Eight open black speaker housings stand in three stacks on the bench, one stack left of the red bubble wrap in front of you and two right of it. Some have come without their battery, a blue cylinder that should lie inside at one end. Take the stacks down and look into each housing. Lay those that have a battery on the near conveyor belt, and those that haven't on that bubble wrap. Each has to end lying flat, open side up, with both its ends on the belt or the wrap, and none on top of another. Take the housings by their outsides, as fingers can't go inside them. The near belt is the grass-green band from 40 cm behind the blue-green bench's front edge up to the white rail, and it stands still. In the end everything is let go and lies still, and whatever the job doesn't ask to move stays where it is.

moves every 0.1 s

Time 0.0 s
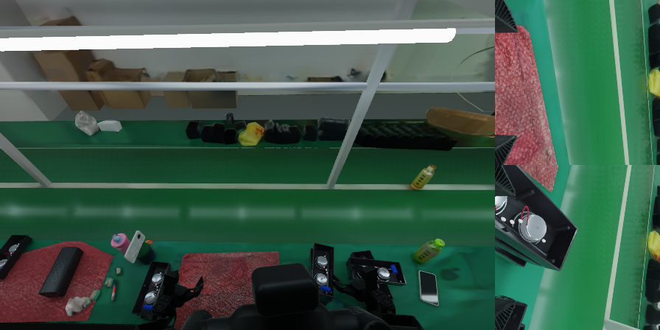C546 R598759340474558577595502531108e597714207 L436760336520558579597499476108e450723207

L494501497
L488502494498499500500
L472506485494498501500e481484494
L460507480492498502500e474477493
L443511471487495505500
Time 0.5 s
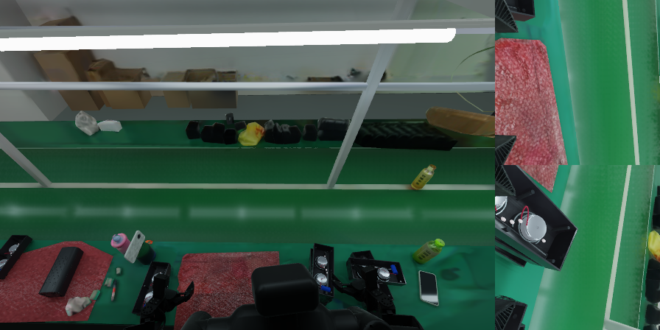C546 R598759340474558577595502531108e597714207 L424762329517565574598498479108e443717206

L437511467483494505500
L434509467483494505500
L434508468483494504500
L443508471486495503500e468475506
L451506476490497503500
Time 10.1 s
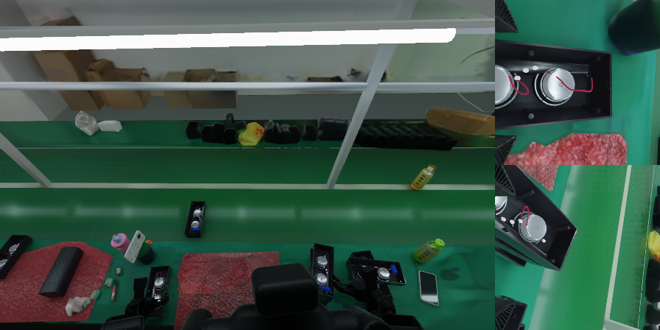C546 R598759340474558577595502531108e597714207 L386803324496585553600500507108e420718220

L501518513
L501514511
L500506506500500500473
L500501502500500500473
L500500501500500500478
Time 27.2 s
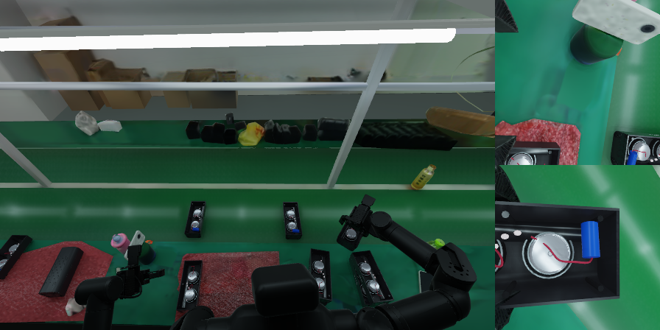C546 R632773393520594527582499442092e645684303 L386770337494591542599500515108e401710240

R495504560501470500490
R494512557501472500490
R495518555501474499490
R496529543500477499490
R496536535500481499490
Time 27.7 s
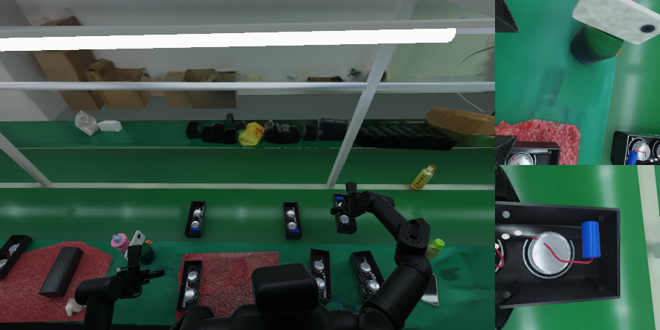C546 R628784419503594534599501489092e629687326 L386770337494591542599500515108e401710240

R499549519500489499490
R500558508500494499490
R502551500
R502539498
R501524501
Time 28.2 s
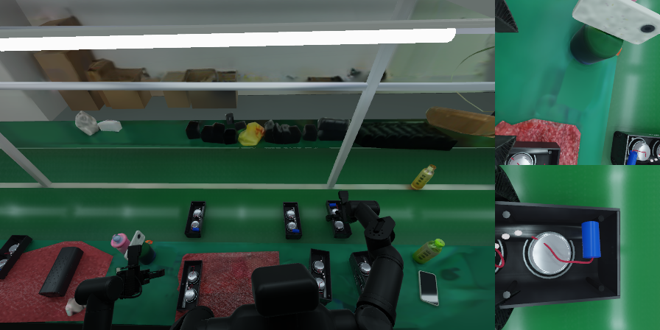C546 R628807423501594534600500498092e615699334 L386770337494591542599500515108e401710240

R501515500
R501506502
R501502502
R500500503500500500516
R500500503500500500516
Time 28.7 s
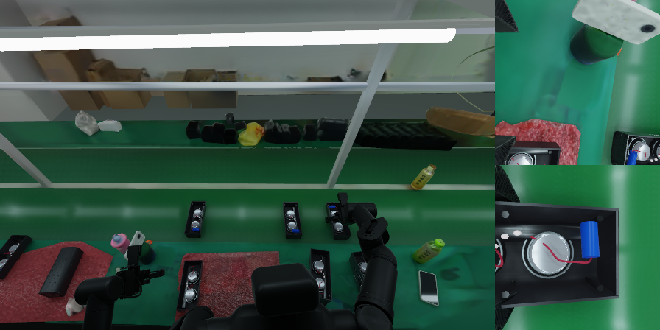C546 R628810423501594534600500498093e611702335 L386770337494591542599500515108e401710240

R500500502501500500513
R500501499500500500506
hold
hold
hold
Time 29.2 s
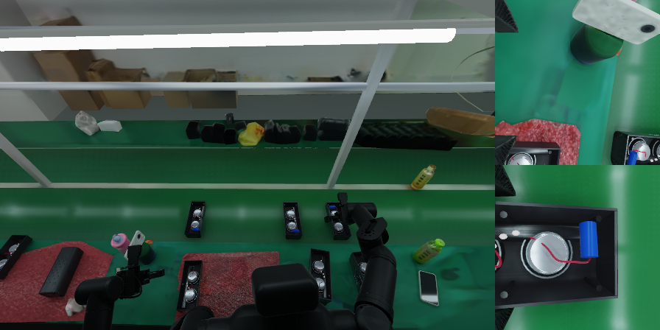C546 R628810423501594534600500497108e611701335 L386770337494591542599500515108e401710240

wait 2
R500492500
R500485500
R500471501
R498462499
R489459483500501501500
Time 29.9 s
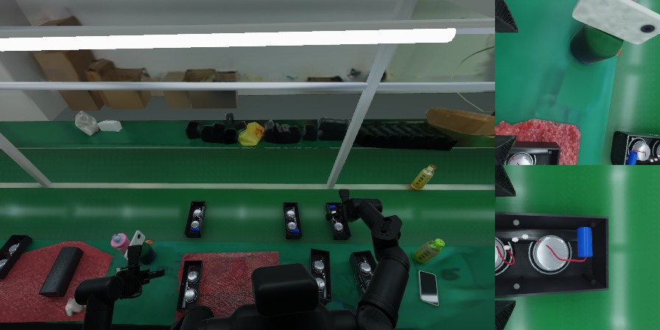C546 R627799420502594533600499497107e621694331 L386770337494591542599500515108e401710240

R480462467498501501500
R471467452495501502500
R466471445495502502500
R465475441494503502500
R466477440493503502500
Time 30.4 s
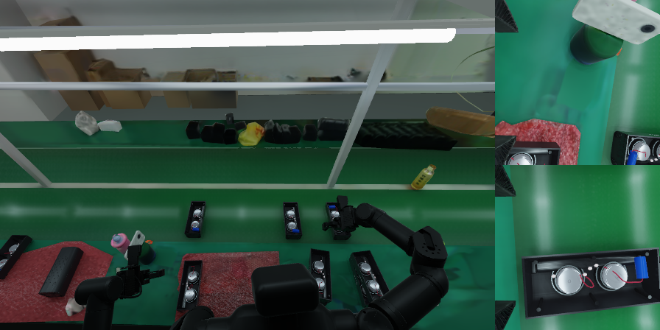C546 R612785393502597523600500491107e639684314 L386770337494591542599500515108e401710240

R465478441492503502500
R466478440492503501500
R466478440493503501500
R466479439493503501500
R467480438493503501500
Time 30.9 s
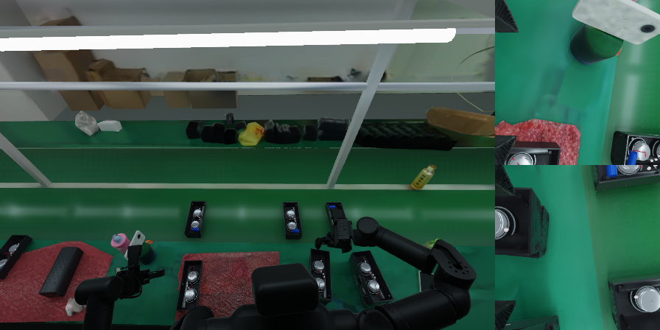C546 R595774361501600508599500484107e647682300 L386770337494591542599500515108e401710240

R466480438493503502500
R470483445494502501500
R474485453496501500500
R483490468
R490493480499500501500
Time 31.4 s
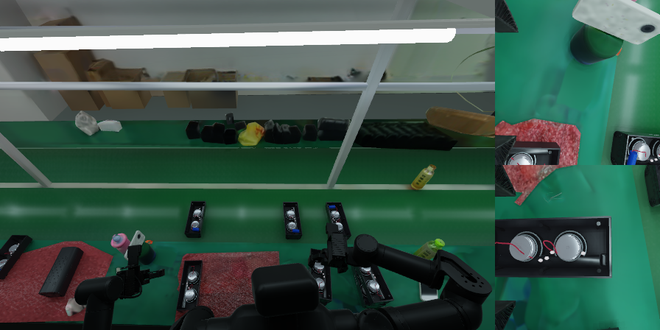C546 R583766338500600501598500481107e649682293 L386770337494591542599500515108e401710240

R496497491
R499499497
hold
hold
R501506502501500499500
R501512504502500499500
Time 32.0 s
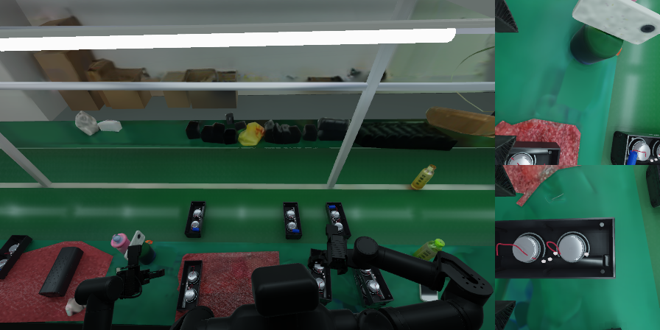C546 R582767337500600502598500481107e650682292 L386770337494591542599500515108e401710240

R500528506507499499500
R501541509512499497500
R499544499508499498500
R498542494503499499500
R500534495
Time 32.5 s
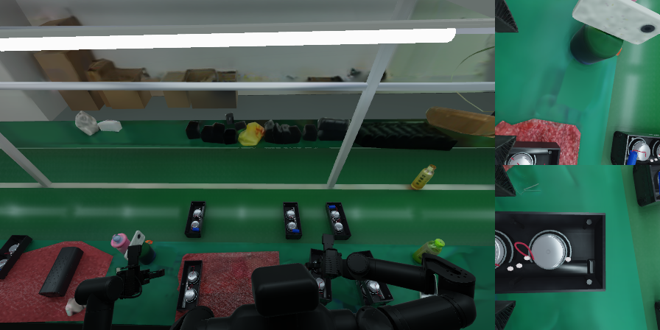C546 R582785342503598518598500482107e648686295 L386770337494591542599500515108e401710240

R501528497
R501521499
R501517499
R500509499500500500473
R500503498500500500473
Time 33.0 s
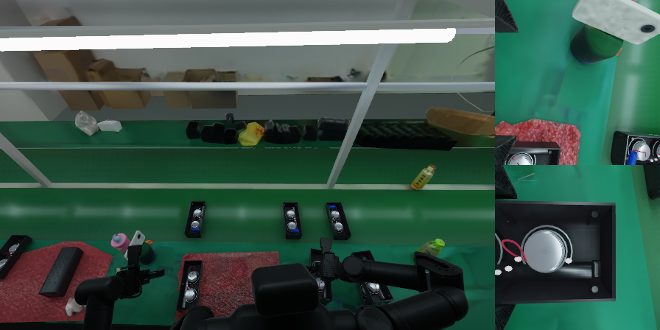C546 R582793342503598518598500482098e647689298 L386770337494591542599500515108e401710240

R500501498499500500478
R501501499499500500489
R501501499500500500489
R501501499500501500489
hold
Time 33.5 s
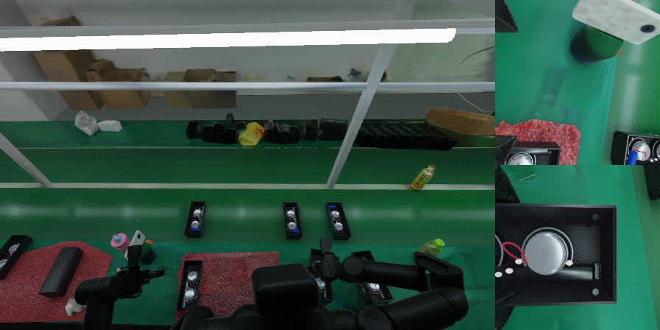C546 R582793342503598518598500482092e647689298 L386770337494591542599500515108e401710240

hold
hold
R500494499
R500487499
R484480502500498500490
R469476506
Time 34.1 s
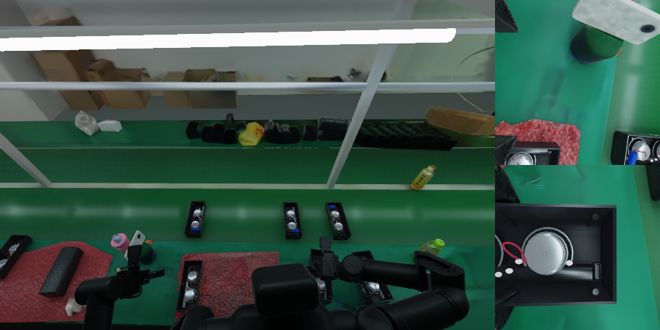C546 R580789340504599515598499481092e645689301 L386770337494591542599500515108e401710240

R447481507502495501490
R434488506502493501490
R426495503501491501490
R426499502500491501490
R427507503500492501490
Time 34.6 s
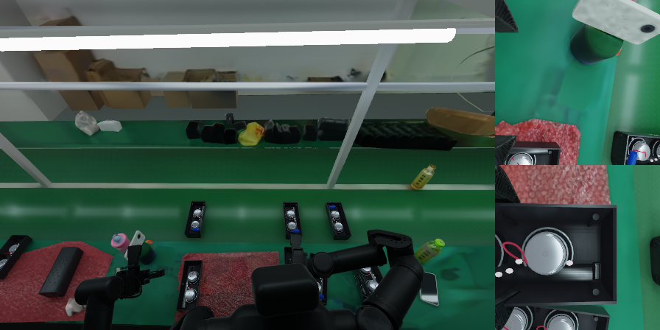C546 R547786342502599517600499492092e625696326 L386770337494591542599500515108e401710240

R428514504501493501490e432512547
R442528502501494501490e439512534
R456537503501494500490
R478538501500497499490
R489533499
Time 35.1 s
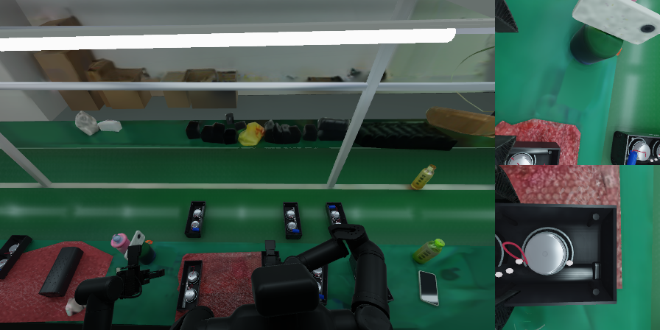C546 R525800343500598517600500500092e601704339 L386770337494591542599500515108e401710240

R497523500
R498513500
R498505501
R498502500e496496503
R497500500500499501516e495495504
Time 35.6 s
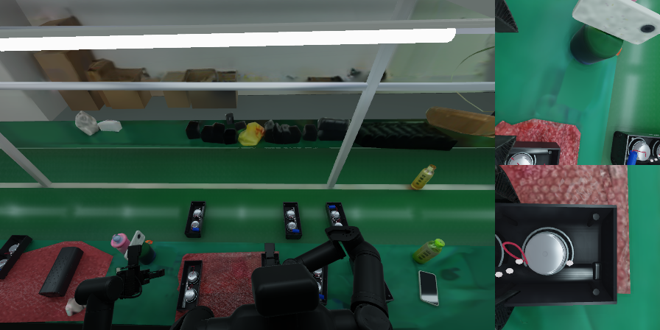C546 R524807342500599517600500500093e599707339 L386770337494591542599500515108e401710240

R498500501500499500516
R498500501500499500513
R499500501501499500506
hold
hold
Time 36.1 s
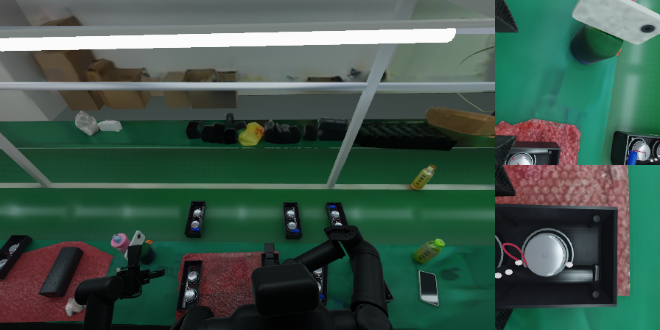C546 R524807343500598518600500501108e598706339 L386770337494591542599500515108e401710240

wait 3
R499492500
R500485500
R501473501
R503465501
R520465499
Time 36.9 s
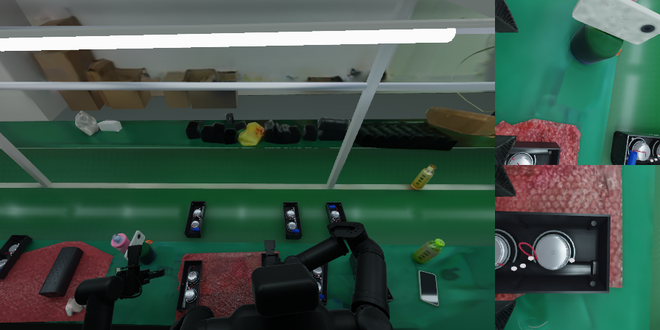C546 R526796342500598517600499502108e603700339 L386770337494591542599500515108e401710240

R539469495503500501500
R558476491504500500500e555469478
R567481486504499500500e562468466
R572484487506499500500
R573487485506500500500
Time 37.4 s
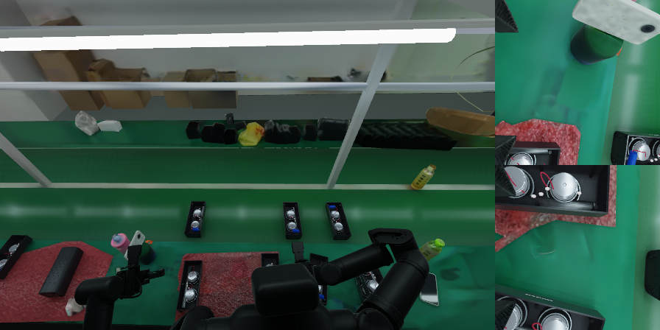C546 R552785338498597526600501505108e629688325 L386770337494591542599500515108e401710240

R570489484505500500500
R566489485505501500500
R561489488505501500500
R557488490506502501500
R561486492507502501500
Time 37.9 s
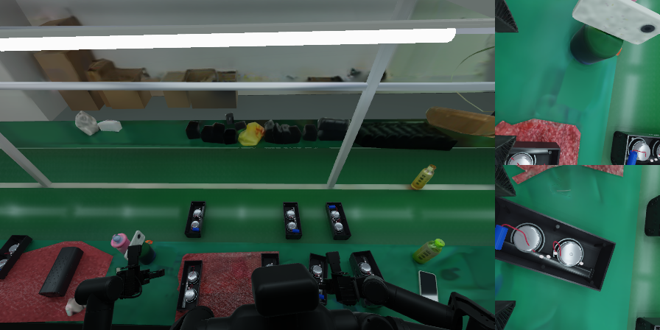C546 R588780329496593535600501509107e650688262 L386770337494591542599500515108e401710240

R568486491508502501500
R572486490507502499500
R573487487505502498500
R572487487505502499500e460491445
R573487484505502499500e463489457
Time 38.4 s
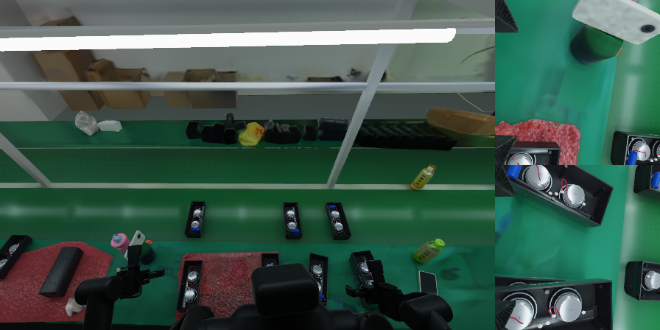C546 R621773325494588546599501511107e633687222 L386770337494591542599500515108e401710240

R565488486504502499500
R557491486502502499500
R539494490
R525497492501501499500
R511498497
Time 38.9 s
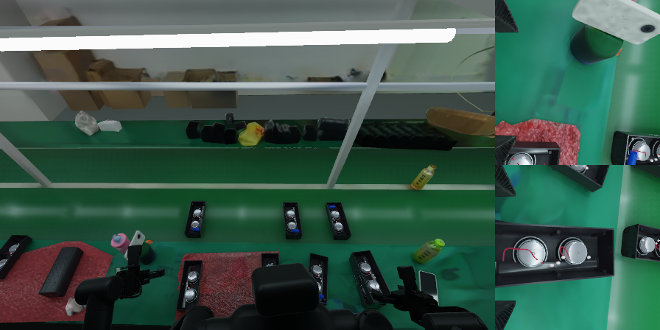C546 R642769321495586550599500510108e627682215 L386770337494591542599500515108e401710240

R505501497
R501501498
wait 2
R500505504498500500500
R499509510497500500500
R497519525493499499500
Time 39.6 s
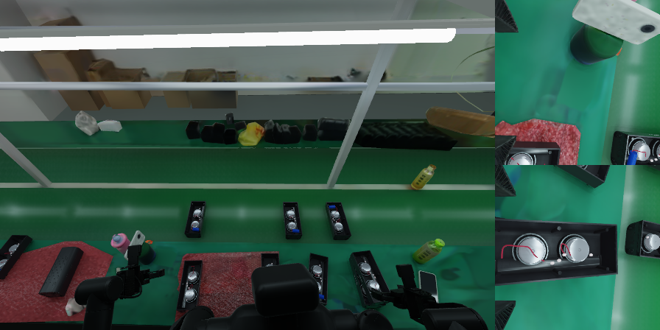C546 R642771322495588548600500510108e629682217 L386770337494591542599500515108e401710240

R497528534488499499500
R495532536490497499500
R498535529493498499500
R497532517496499500500
R498525513
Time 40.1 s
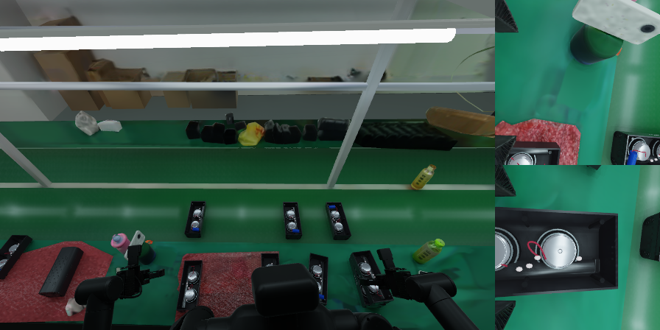C546 R641787336496594534599500511108e646689243 L386770337494591542599500515108e401710240

R499520508
R499516506
R500508503500500500473
R500501501500500500473
R500499501500500500478
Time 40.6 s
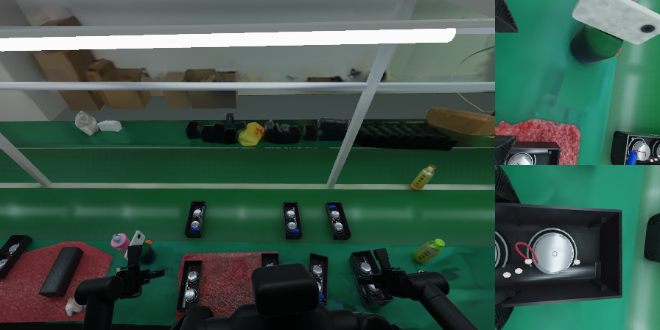C546 R640794338496594534599500512092e648691247 L386770337494591542599500515108e401710240

R501499501500500500489
R501499501500500500489
R501499501501500499489
R501499501
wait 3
R499493501
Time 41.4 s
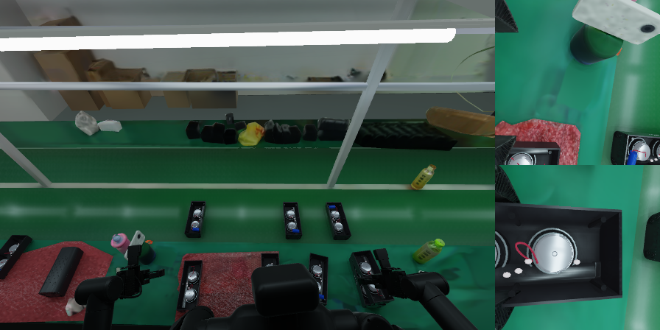C546 R640793338496594534599500512092e647691247 L386770337494591542599500515108e401710240

R499487500
R486480501500498500490
R473477500500496500490
R452481499501491500490
R439487498501488500490
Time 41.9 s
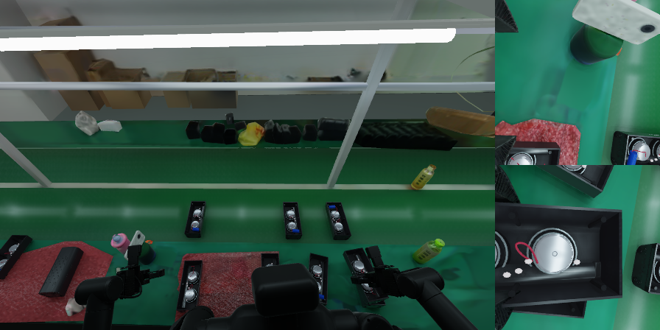C546 R630785337495594534598499517092e647690246 L386770337494591542599500515108e401710240

R429494496500485501490
R429497496500483500490
R428498496500482500490
R428499495500480500490
R428499494500479500490
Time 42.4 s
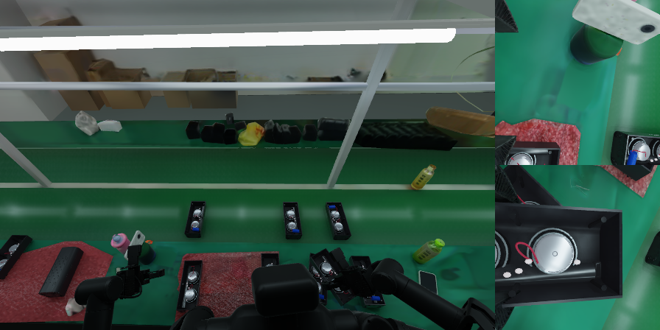C546 R590783335484594530587499549092e650688267 L386770337494591542599500515108e401710240

R428499493499478500490
R429500493499477500490
R430500493500477500490
R430501491499477500490
R430501490499476499490
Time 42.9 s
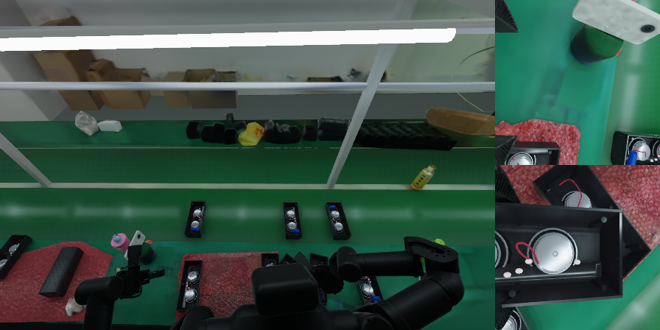C546 R556782332474594522565501576092e643679308 L386770337494591542599500515108e401710240

R430500494500477499490e436488581
R428499495500478500490e430490568
R429498496501478500490
R428498496501479501490
R428498495501481501490
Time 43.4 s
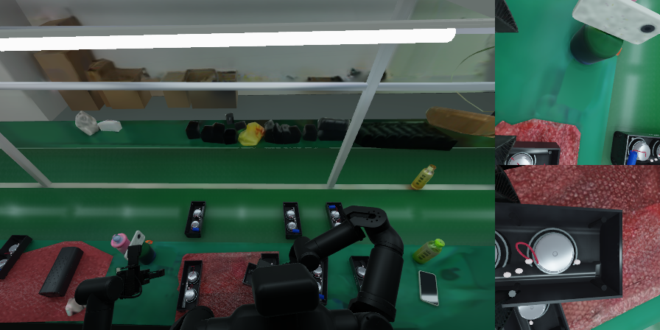C546 R517782329468594509528500596092e604675341 L386770337494591542599500515108e401710240

R429498496501482500490
R428501496500483500490
R428504497501485501490
R438514497501488501490e444523502
R448522496500491500490e454533497
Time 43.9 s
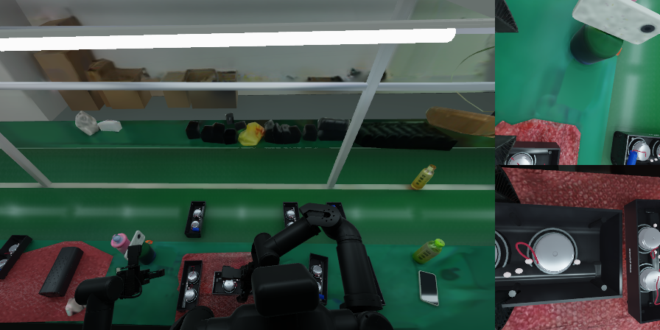C546 R483786327466594501502499600092e571680347 L386770337494591542599500515108e401710240

R469535495499496500490
R485543496
R500544498e499544493
R501537495
R499523495
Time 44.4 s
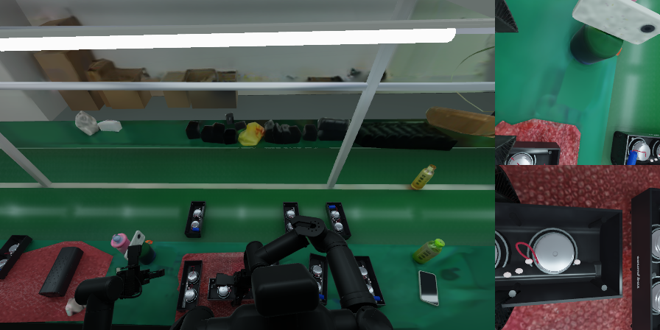C546 R477804326466594500499499600092e565697344 L386770337494591542599500515108e401710240

R500515497
R500508499e506519495
R501504499e507518495
R498501498499501501516
R498501500499501500516
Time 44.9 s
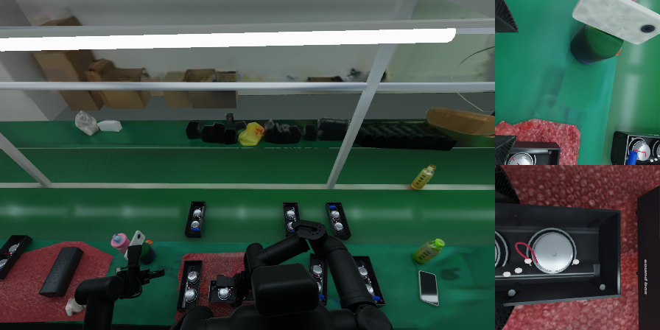C546 R477807326466594500499500600097e566704342 L386770337494591542599500515108e401710240

R500501501500500500513
R501502500500500500506e503507498
R502502499e503507498
R502501498
hold
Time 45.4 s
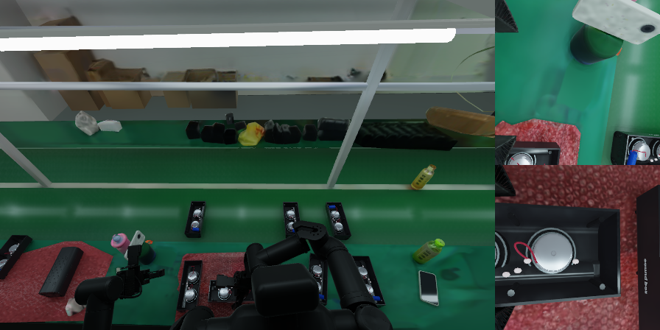C546 R477807325465594499500500600108e567705342 L386770337494591542599500515108e401710240

hold
hold
hold
hold
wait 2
R500494500
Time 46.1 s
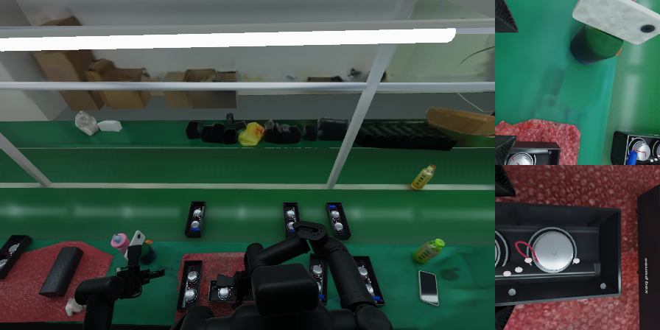C546 R477807325466594500500500600107e567705342 L386770337494591542599500515108e401710240

R500488500
R500475502
R501466502e508493503
R515467504500505500500e523499502
R529472502499512500500
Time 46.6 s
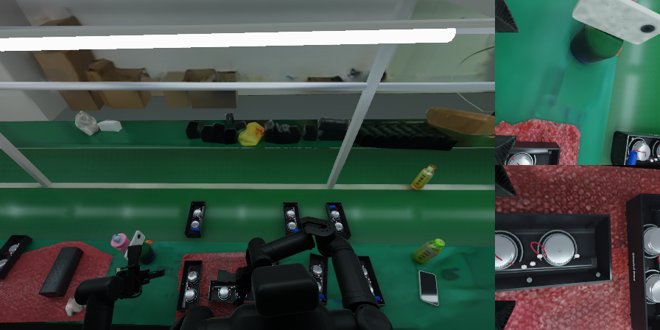C546 R482794326467594502505500600107e575703343 L386770337494591542599500515108e401710240

R548481503498520499500
R559485503497526499500
R562492502496529498500
R558495501497530498500
R555496500497531498500
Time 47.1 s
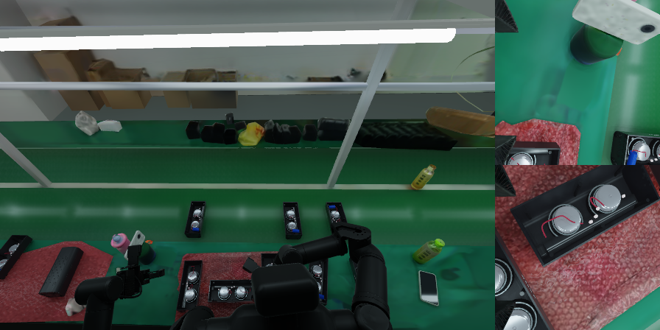C546 R511787329474595514553502585107e604705337 L386770337494591542599500515108e401710240

R553496499496531499500
R551496499496530499500
R551497499496530498500
R551497499496531498500e540490470
R551496500497531498500e538486469
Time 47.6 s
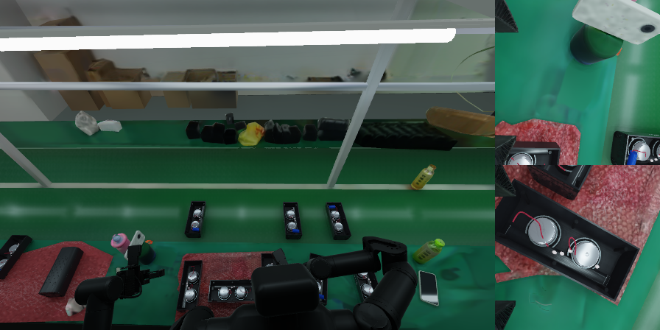C546 R538785331486597520591504542107e628704321 L386770337494591542599500515108e401710240

R554496500497530498500
R555496499496530498500
R560495500497530497500
R563494502497530498500
R557495501497525499500
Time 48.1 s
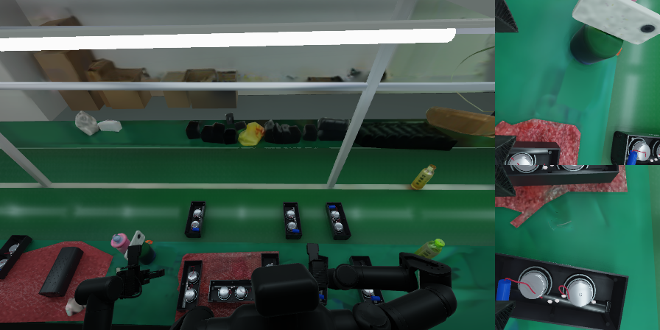C546 R568783331501598518599501489107e645695301 L386770337494591542599500515108e401710240

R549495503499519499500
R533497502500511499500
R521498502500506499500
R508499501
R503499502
